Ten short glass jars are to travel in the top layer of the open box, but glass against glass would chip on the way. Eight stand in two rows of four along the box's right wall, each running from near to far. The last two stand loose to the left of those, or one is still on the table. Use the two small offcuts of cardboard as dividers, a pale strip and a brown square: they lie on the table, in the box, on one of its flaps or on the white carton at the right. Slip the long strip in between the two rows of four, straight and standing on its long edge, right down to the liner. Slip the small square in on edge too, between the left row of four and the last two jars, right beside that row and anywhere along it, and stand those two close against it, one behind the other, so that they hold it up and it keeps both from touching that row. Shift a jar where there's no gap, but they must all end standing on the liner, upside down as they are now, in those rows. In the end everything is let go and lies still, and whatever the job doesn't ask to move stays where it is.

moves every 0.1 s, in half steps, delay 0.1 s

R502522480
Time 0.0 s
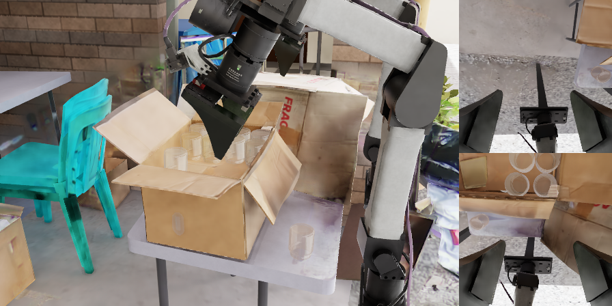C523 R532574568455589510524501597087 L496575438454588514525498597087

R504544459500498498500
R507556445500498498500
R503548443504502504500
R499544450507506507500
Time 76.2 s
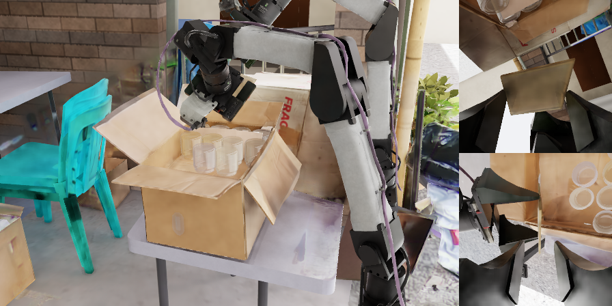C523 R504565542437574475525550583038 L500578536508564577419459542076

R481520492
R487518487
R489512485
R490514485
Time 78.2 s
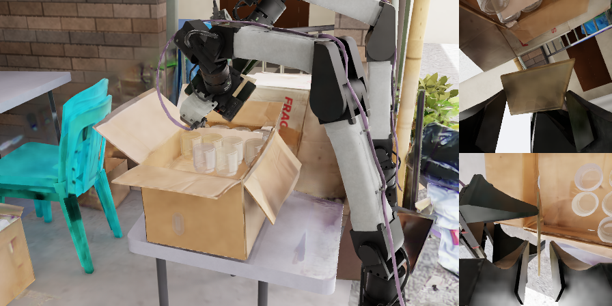C523 R501571539438574474525550583026 L500579536508564577419459543076

hold
hold
R498502500500500498474
R498502500500500498474
R498502500500500500487
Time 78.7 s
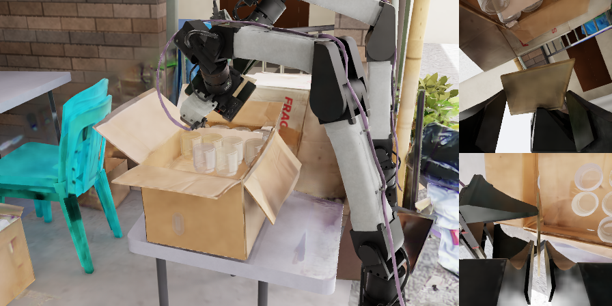C523 R501571539438574474525550583002 L500579536508564576419459543076

hold
hold
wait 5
L500498500500500500514
hold
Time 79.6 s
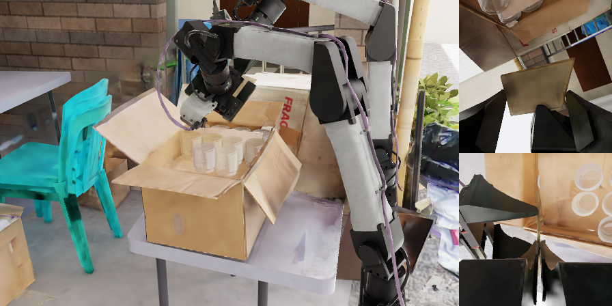C523 R501571539438574474525550583002 L500579536508564576419459543077

hold
L500502500500500500492
L500502500500500498492
L500502500500500498494
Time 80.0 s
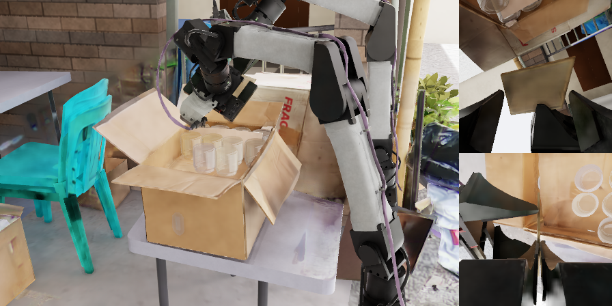C523 R500571539437574474525550583002 L500578536508564577419459543081

hold
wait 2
L500502500500500500508
L500502502500500500508
L500502500500500500506
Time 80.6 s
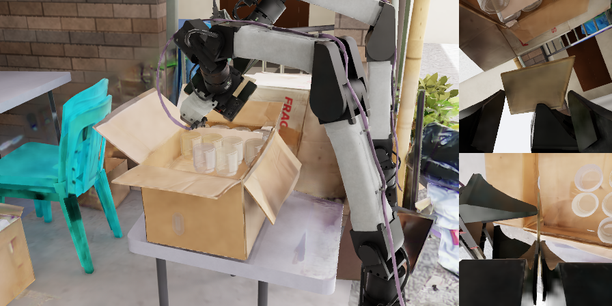C523 R500571539437574474525550583002 L500578536508564577419459543083

hold
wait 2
L494488476
L487472451
L487468449
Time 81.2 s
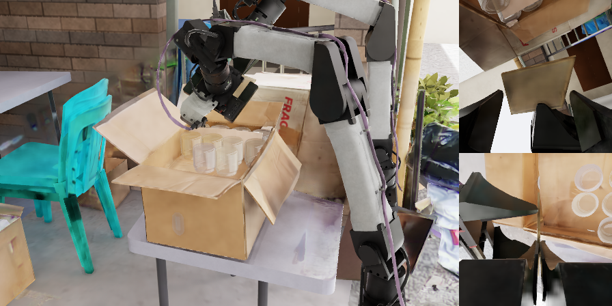C523 R500571539438574474525550583002 L500578535509564576419460543086

L484464437501504510500
L490470435498508518500
R489524513509502491499 L496480438497514526500
R479550528518502482499 L496484442496518537500
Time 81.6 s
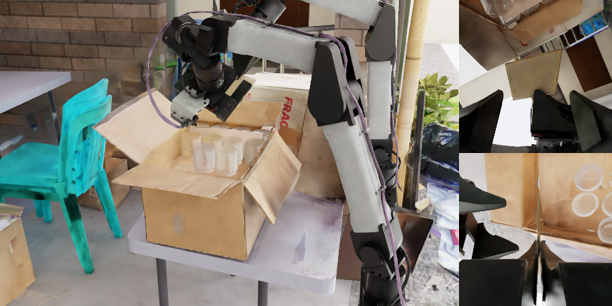C523 R500571539438574475525550583002 L496575526506565576421457543086

R475558533522502480499 L502488454498518536500
R476564539530500477499 L502486454496518541500
R482558544534498477499 L497484448494518547500
R488540539532496481499 L497484450494514543500
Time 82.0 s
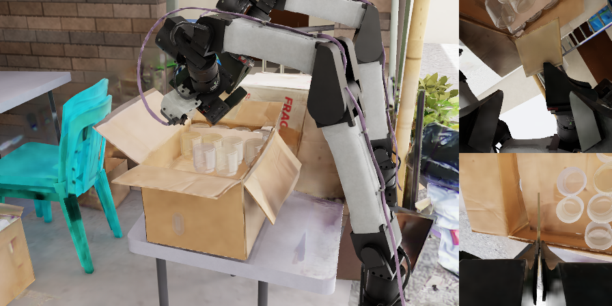C523 R495582544446582483532539586002 L495576521504566575432447551086

R488548543534494477499 L495486446490514545500
R490558545536492472499 L495492444489516547500
R494550539532492473499 L495496448488514541500
R494556543533492471499 L493496444486514544500
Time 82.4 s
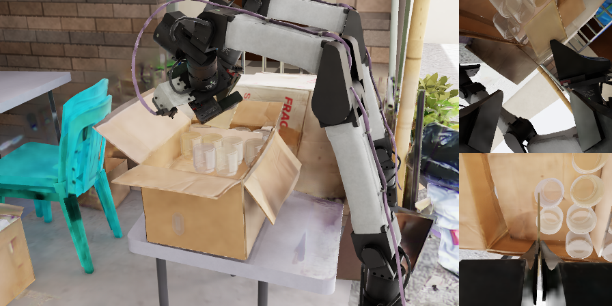C523 R489591549454589495534523591002 L493575515498567574447437557086

R494556547535492468499 L492498442484516546500
R500544540530492473499 L495496448486512542500
R511528527522492478499 L492498442484514544500
R522508516513494485499 L490500437481518548500
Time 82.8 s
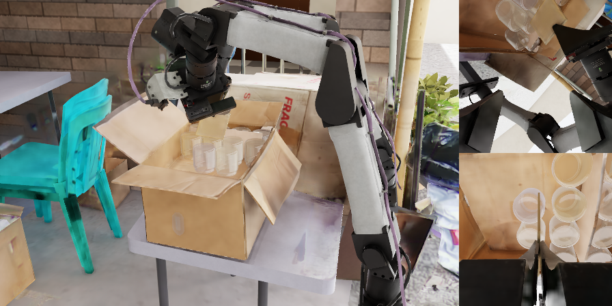C523 R485601555464593506534507594002 L491575510492569572464431563086

R521492508509494491499 L485504431477520552500
R519488506507494493499 L485506427475522555500
R518490504505496493499 L487504427473524555500
R518490502505496493499 L487504425471524555500
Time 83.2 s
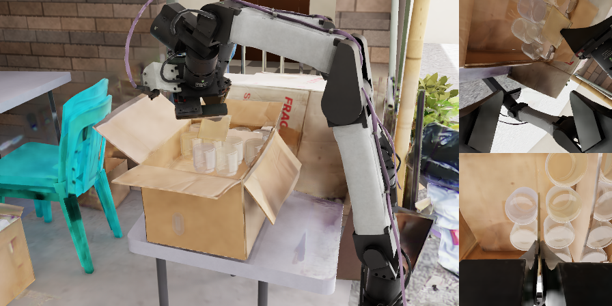C523 R486602556467594509533503594002 L488576502484572568486430570086

R514492501503496494499 L487504425469526555500
R512496501501498494499 L485506425467526553500
R508500501 L485506425467526551500
R504508502 L485506423465526552500
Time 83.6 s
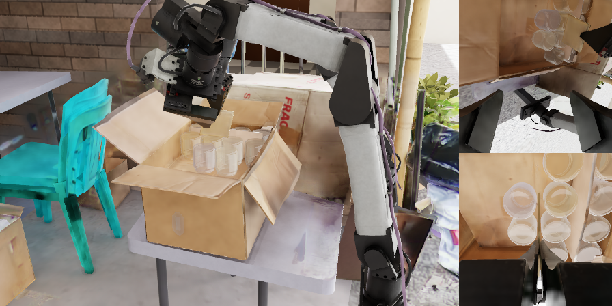C523 R488599556468594510531501595002 L485577493474574562516440578086

R500510500 L484508421463524550500
R498508500 L483504423463526550500
L481502424461526550500
R498498500 L479500424461526550500
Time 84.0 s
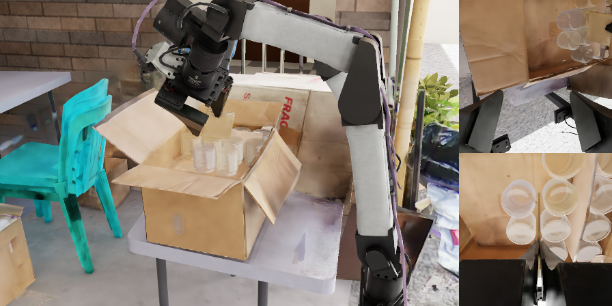C523 R488601556470595510531500595002 L484579485468576556535454582086

L484498439470518539500
L480494444471516537500
L479494448473514537500
L477494448473514535500
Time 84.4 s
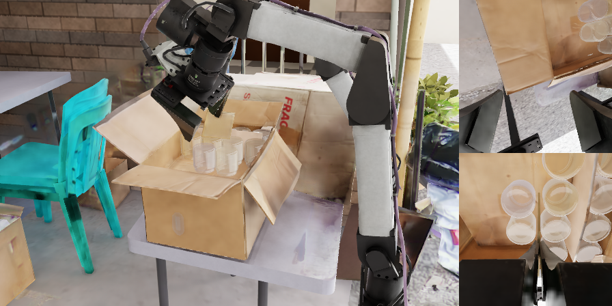C523 R488601556470595510531500595002 L482581477464579550552473581086

L480490458479508530500
L478484462481508530500
L480486464483506528500
L480486462483506528500
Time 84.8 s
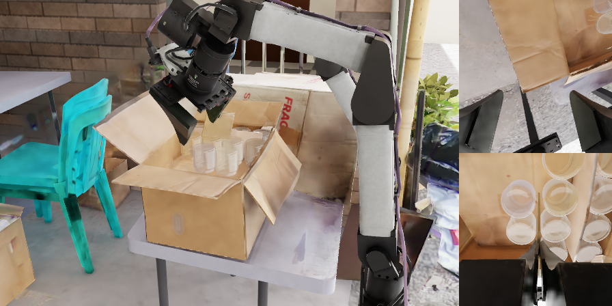C523 R488601556470595510531500595002 L482582474461579547559482579086

L478486462483504528500
L478484464483504528500
L479484466482504526500
L481484470486502523500
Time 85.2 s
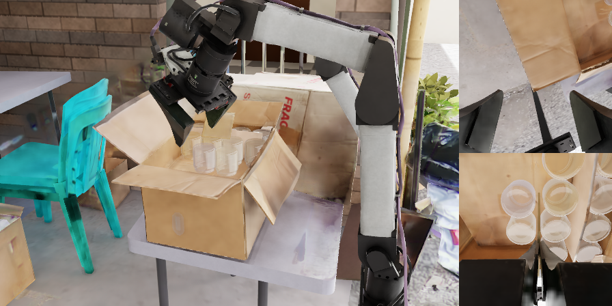C523 R488601556470595510531500595002 L481582471459580544564490577086

L483484473490498519500
L484484477494496517500
L486482479496496517500
L486482481496496517500
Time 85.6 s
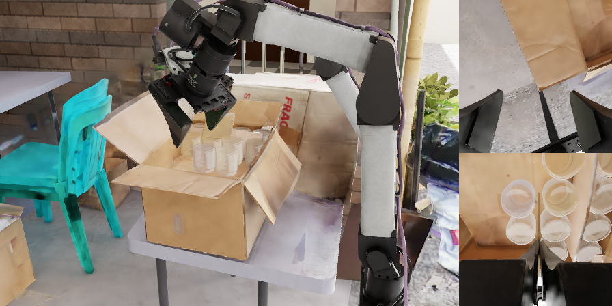C523 R488601556471595510531500595002 L480582470458580543566494575086

R498496500 L486482481495494515500
R498496500 L489482485497496514500
R498496500 L491488491499496508500
R498496500 L493496495
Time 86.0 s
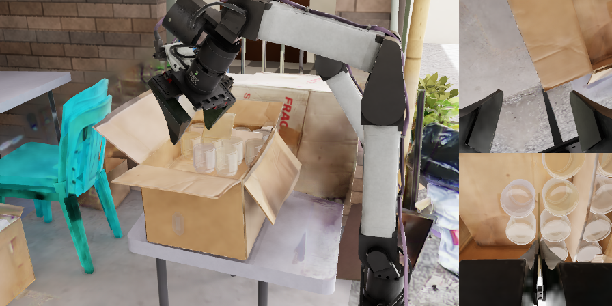C523 R488601556471595510531500595002 L479580468452578541565499576086

R498496500 L496502498
R498496500
R498496500
R498496500
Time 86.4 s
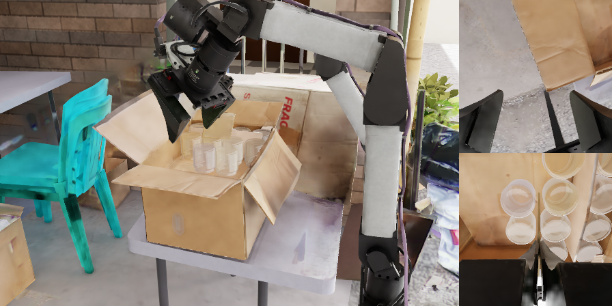C523 R488601556471595510531500595002 L478580467451577541564500577086

R498496500
R498496500
R498496500
R498496498
R498496498
R498496500
hold
R498496500
R498496498
R498496500
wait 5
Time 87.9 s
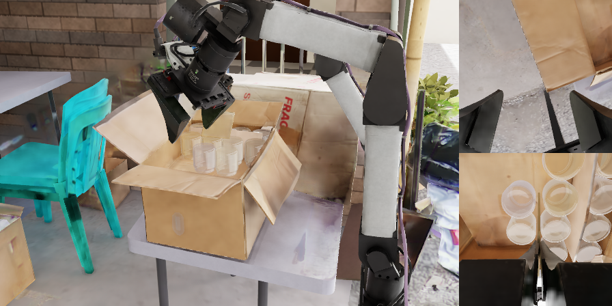C523 R488601556470595510531500595002 L478580467452578540564500577086

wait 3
R500508498
R502512498
R500518500
R502524500
R502520500
